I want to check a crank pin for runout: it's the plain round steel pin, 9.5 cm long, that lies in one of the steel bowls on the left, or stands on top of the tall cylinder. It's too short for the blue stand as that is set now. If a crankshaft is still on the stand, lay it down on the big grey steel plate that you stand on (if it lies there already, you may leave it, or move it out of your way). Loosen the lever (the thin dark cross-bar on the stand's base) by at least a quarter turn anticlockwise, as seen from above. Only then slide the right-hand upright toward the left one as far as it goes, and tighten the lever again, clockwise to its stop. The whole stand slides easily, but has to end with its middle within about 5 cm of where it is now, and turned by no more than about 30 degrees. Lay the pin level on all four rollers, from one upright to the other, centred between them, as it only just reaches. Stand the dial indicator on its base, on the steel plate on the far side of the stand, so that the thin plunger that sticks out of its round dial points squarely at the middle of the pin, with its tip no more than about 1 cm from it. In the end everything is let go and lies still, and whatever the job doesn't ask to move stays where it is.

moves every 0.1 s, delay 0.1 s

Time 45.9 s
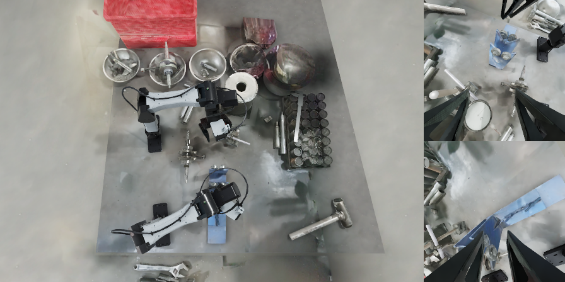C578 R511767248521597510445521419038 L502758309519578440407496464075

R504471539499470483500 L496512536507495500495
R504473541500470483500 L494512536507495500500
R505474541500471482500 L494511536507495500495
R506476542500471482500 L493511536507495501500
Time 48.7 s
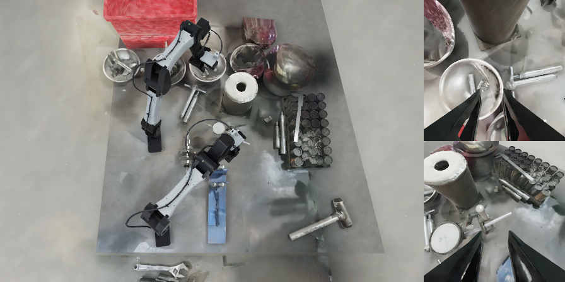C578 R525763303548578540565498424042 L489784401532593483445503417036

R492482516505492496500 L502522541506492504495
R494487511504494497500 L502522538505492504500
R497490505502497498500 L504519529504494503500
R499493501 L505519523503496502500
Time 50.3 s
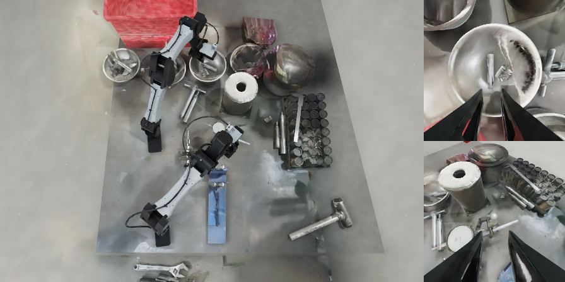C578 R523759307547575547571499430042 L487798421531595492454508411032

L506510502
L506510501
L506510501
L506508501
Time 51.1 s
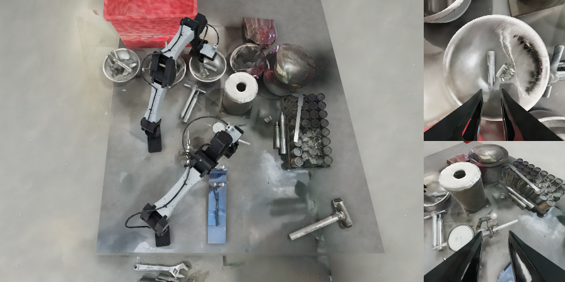C578 R523759307547575547571499430042 L487801422529595492454507411032

L503497499
L501498500
hold
hold
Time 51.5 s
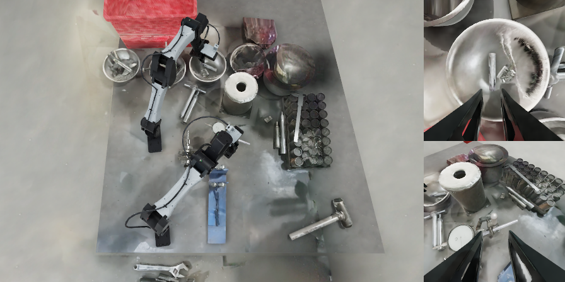C578 R523759307547575547571499430042 L488801422529595493454507411032

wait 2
R501503502 L502504498
R503506504 L505508497499501500500
R507512509 L512518494
R511518514 L517527490497502500500
R514524518500500500492 L517536489497501500500
R516530520500500501492 L515539491
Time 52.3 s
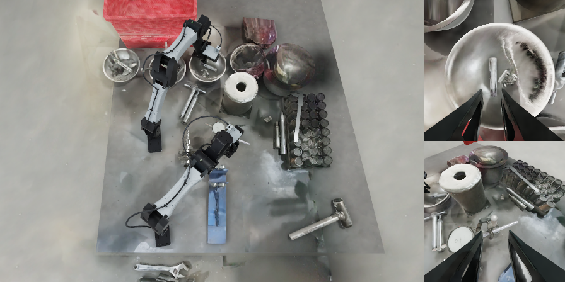C578 R524759308548574548571499430041 L491804421529595492453507412032

R514529518500500501495 L511535495498500499495
R513524516 L509528499499499498495
R511517513 L507521500
R509514511 L505516497
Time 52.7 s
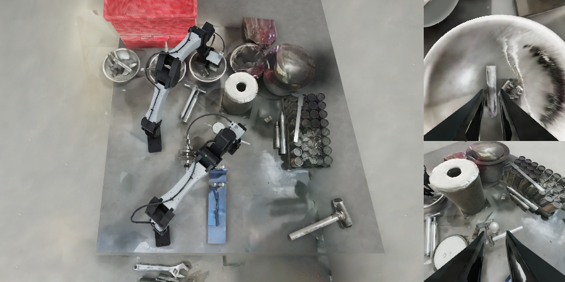C578 R527765312547574547571499430035 L494813419529595491453506412027

R507513509 L505512496
R506513508 L504509495
R505514507499500501492 L503508495
R505514506499500501492 L502509494
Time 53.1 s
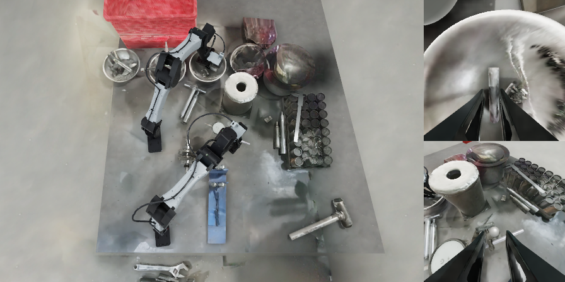C578 R529765313548573548571499430033 L495815420530595493453508412027

R504514506499500501493 L501509494
R504514506 L501509494
R504515505499500501474 L501508494497501500479
R503513504499500501475 L502505496498501500479
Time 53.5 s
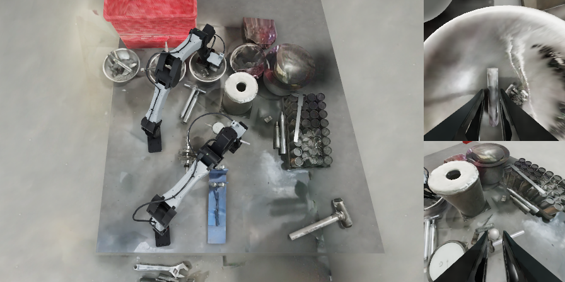C578 R529766314548573548572499430019 L495816419529595492453507412022

R502509502499500501487 L502501497499501499489
R502509502499500501487 L501501498499500499490
R502509502499500501487 L501501498499500499490
R502508502 L501501498
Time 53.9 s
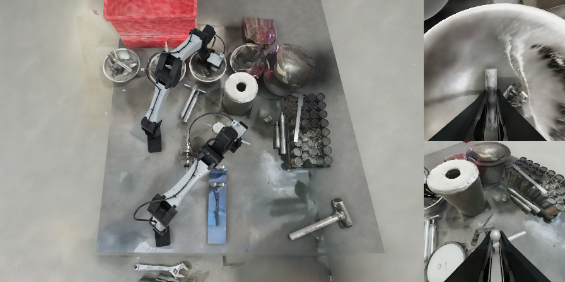C578 R529767314548574548572499430014 L495817419530595491453506412016

R502505502 L500497499
R501501502 L500493499
R501493501 L500482499
R501485500 L499471498
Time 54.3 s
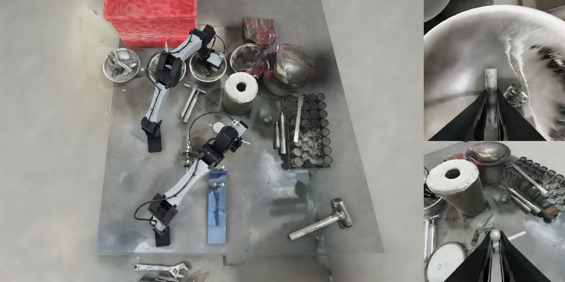C578 R529767315547574548572499430014 L495817418530595490453506412016

R500477499 L500461499
R499469498 L500454502
R497466497 L499458502
R496463495502500498490 L498464500
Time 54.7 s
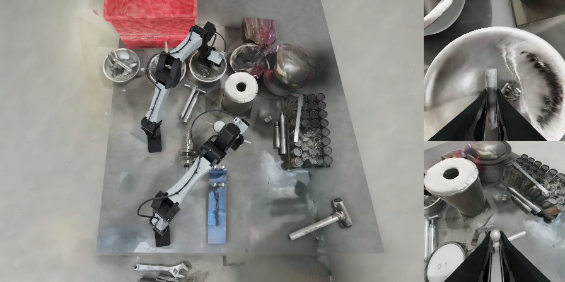C578 R531766316546576545572499430014 L496810418530595490453505412017

R495463494503500497490 L496474498
R495464492504500497490 L497480498
R495464493504500497490 L498483500
R495464493505500496490 L499483502
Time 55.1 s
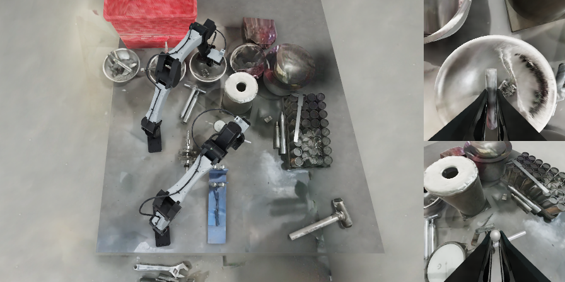C578 R531766317545578544572498430014 L495806417529595488453504412017

R495464494505500496490 L499483503
R495464494505500496490 L500483503503500499490
R495464494505500496490 L500485503503500499490
R496465494505500496490 L499488503
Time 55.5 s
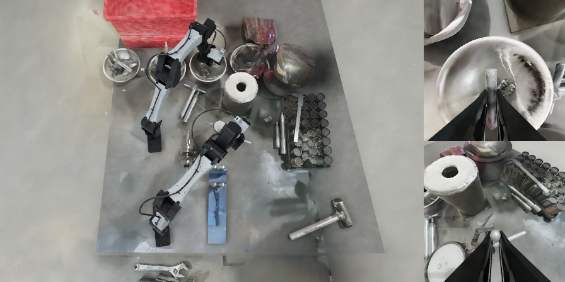C578 R530766316544578544572498430014 L495805418529595488453504412017

R497466496506501496490 L499490502
R499466499507501495490 L499492502
R502467503508501494490 L499493502
R506467507509500493490 L499494502
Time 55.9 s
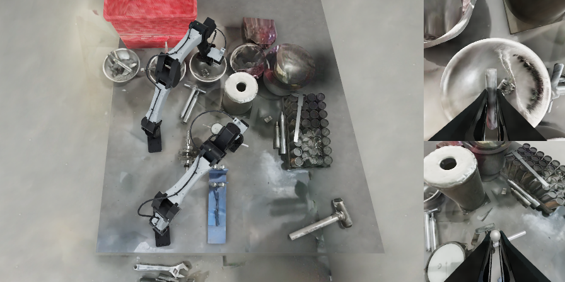C578 R528766313542581540572497430014 L496804418529595488453504412017

R509467511511500492490 L499494502
R510467513511500491490 L499495501
R510468514511500491490 L499497501
R510468513511500491490
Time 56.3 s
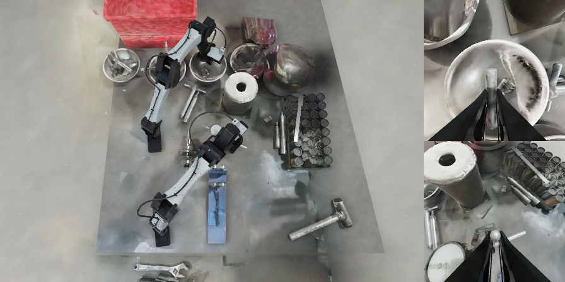C578 R527766311541583539571497430014 L496802418530595490453505412017

R511468513511500491490 L499502501
R510469512510500491490 L499503500
R510472512510500492490 L499503500
R510477511509500492490 L499503500
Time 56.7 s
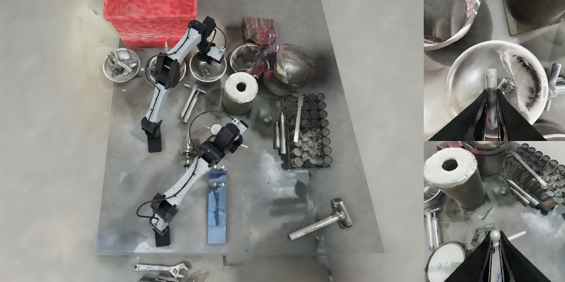C578 R527764312542582540571498430014 L496802418530595490453506412017

R509484511507500494490 L499503500
R508490510505499495490 L499503500
R507495508504500496490 L499503500
R506497507503500497490 L499503500
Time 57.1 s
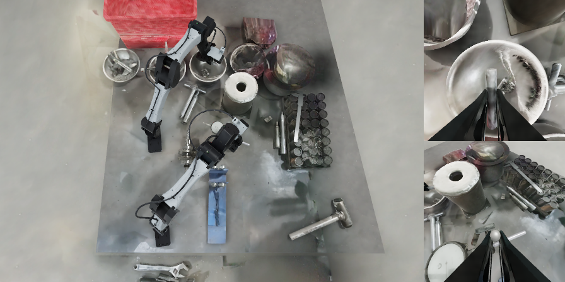C578 R528759313545578544571498430014 L496802418530595490453506412017

R506497508503499497490 L500503500
R507497507503500497490 L500502500
R507497507504500497490
R506496508504500497490
R506496508504499497490
R506496508504499497490
R506496508504500497490
R505496508504499497490
R506496508504500497490
R506496507504500497490
R509496507503499497490 L500495498
R512496506503499497490 L500490496
R518495504503497496490 L500479489
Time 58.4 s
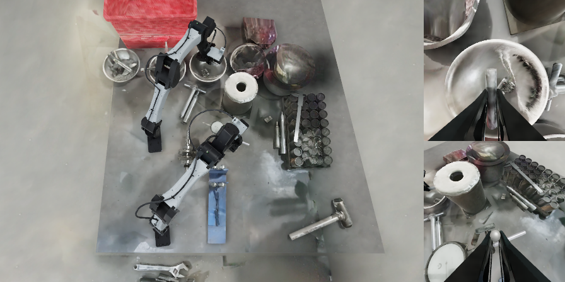C578 R528759313545578544571499430014 L495802418530595490453506412017

R525495501503497496490 L500468481500502500490
R531495499503497496490 L501462470501505499490
R535495499503496496490 L502460462501508499490
R534494499503496496490 L501468455500510499490
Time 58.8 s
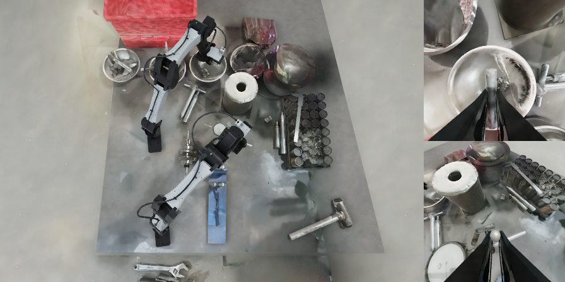C578 R532759311543578545573499432014 L495796413530595490451506413017

R531494500503494496490 L502476455499511500490
R527494501503493497490 L501483454499511500490
R524495502503492498490 L502486455499512499490
R522496502503492498490 L502486454500512499490
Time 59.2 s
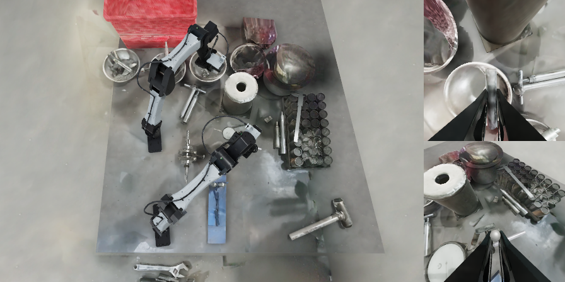C578 R541759307544577545574497433014 L495788400528595487442506419017

R521497501504491499490 L503485456501512498490
R521498499503491499490 L504486457501511497490
R521498498503491499490 L504487457501511497490
R520498497503491499490 L505489458501511497490
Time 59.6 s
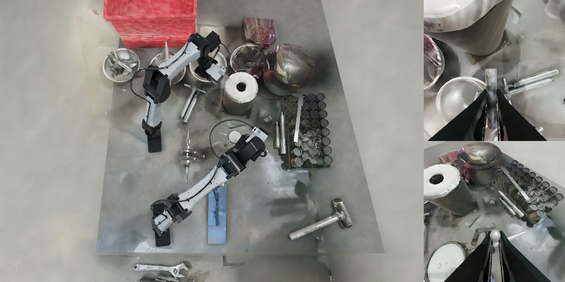C578 R548759304542577547577497436014 L495785385526595483433506426017

R519498496504491499490 L505489457500511497490
R517498495504491499490 L505490457500511497490
R516498495504490500490 L504490456500511498490
R514499495504490500490 L505489456500511498490
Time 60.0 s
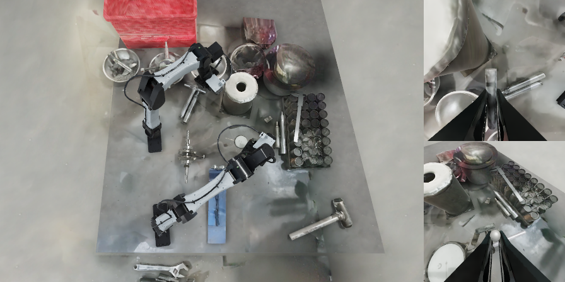C578 R555759299542577548578496438014 L495782372525595481424507435017

R512499495504489500490 L505489456500511498490
R509501494504489500490 L503490456499510498490
R507501493504488501490 L502490456499509499490
R506503492504488502490 L502490456499509499490
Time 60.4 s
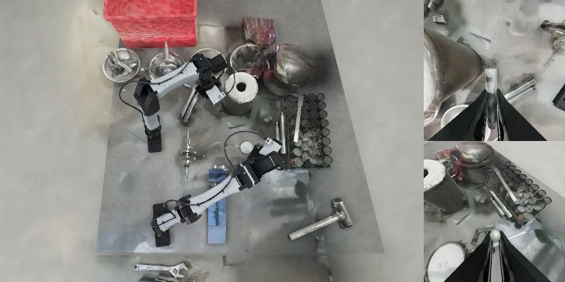C578 R560759293541577549580495441014 L497779358524595479416510446017

R505504491505488502490 L503489455498509499490
R502505490505488502490 L502490455498508500490
R499505490505488502490 L501490455498508501490
R497507490505487503490 L500490455498508501490
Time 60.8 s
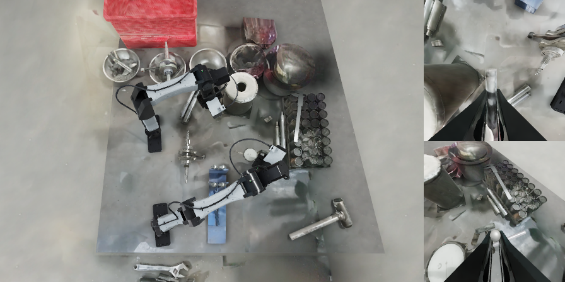C578 R564759286540577550582494443014 L498775345524594477410512457017

R495509491505487504490 L500490455498508501490
R492510490505487504490 L500489456499507501490
R490512491505487505490 L501488457499507500490
R488513490505486505490 L502487458500507500490
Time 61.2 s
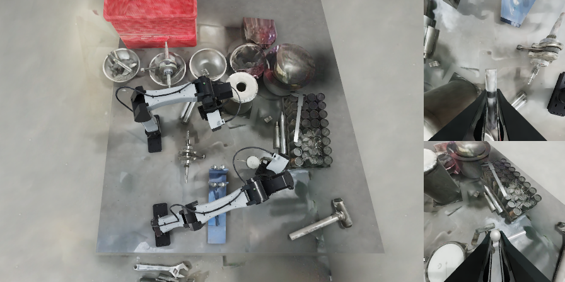C578 R567760279540577550584492446014 L499773330520594474406511468017

R485510490506486505490 L503485459500507499490
R484506490507486505490 L504483459500507498490
R482503490507486505490 L504485459500507499490
R480498495508487504490 L504486459500507499490
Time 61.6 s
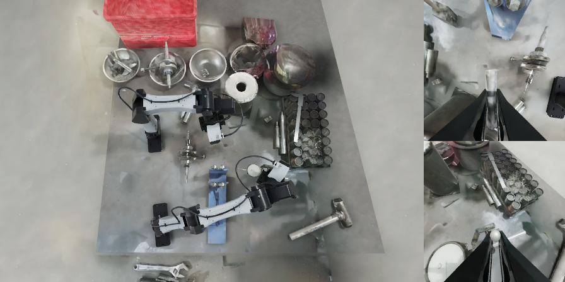C578 R568765271536579550586492450014 L499770316518594471403512479017

R479496500509487504490 L505488459500508500490
R477495507509488505490 L506492459501508501490
R476493510509489505490 L507495458501507502490
R476493511508490505490 L507497458501507502490
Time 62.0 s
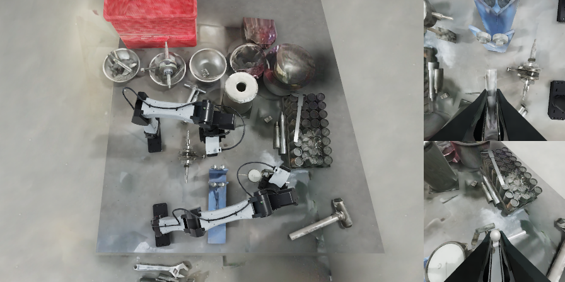C578 R569766268535578551588492452014 L499765303517594469401515491017

R477493511508491505490 L507497458501507502490
R477493511508491506490 L507497458501507501490
R477493511508491506490 L507499458501507501490
R478493510508492506490 L506502458501504502490
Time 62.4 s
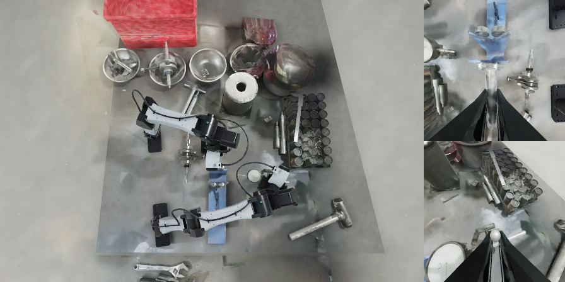C578 R568766268535578552588491454014 L501763289514594468401515502017

R480493510508493506490 L506504462
R482494509508494506490 L506505471501499502490
R487494509507495505490 L506508477
R491494507506496503490 L507510481
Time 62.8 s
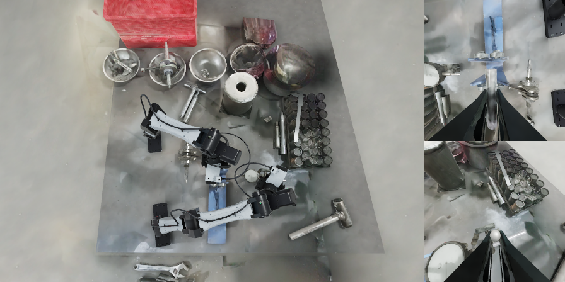C578 R565766269530578555590495458014 L501763278511594468401514507017

R496493506505498501490 L508511482
R500492505504499499490 L510510482
R501493503503499499490 L511510484
R502494502 L510508487
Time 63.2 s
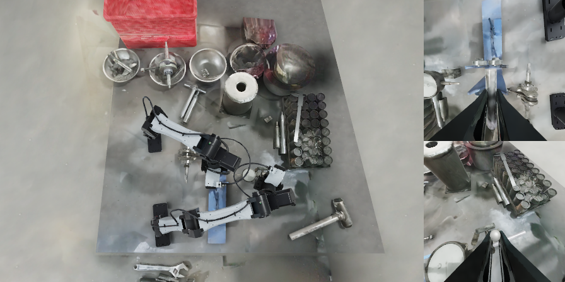C578 R563766270526577558591499459014 L500765274510594469401513506017

R502495502 L510508489
R503495501 L509510489
R503496501 L509513489
R503496500 L508515489
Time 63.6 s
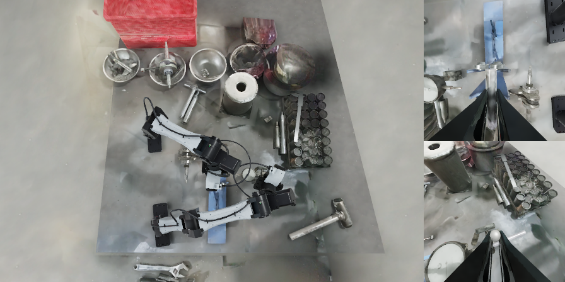C578 R563766270526576559592500460014 L501765272511594468401514505017

R503496500 L507513492
R502497500 L508511493
L508509494
R501503500 L507510494
